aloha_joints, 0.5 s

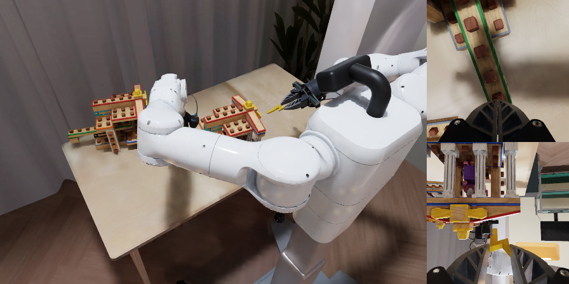R joints 30 -4 -61 -102 -110 21 -54, 348 -179 238, 22 93 -29, -97 23 0, 21. L joints -1 -55 20 -72 -9 5 -71, 499 185 118, 0 -1 -100, -86 51 0, 0. Camera -238 542 957, 57 -40 -71, -58 -82 0
[-0.013, -0.960, 0.344, -1.261, -0.156, 0.079, -1.246, 0.00, 0.525, -0.075, -1.057, -1.777, -1.926, 0.375, -0.941, 0.24]

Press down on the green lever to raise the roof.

[0.034, -0.974, 0.358, -1.227, -0.142, 0.064, -1.204, 0.00, 0.525, -0.075, -1.057, -1.777, -1.926, 0.375, -0.941, 0.00]
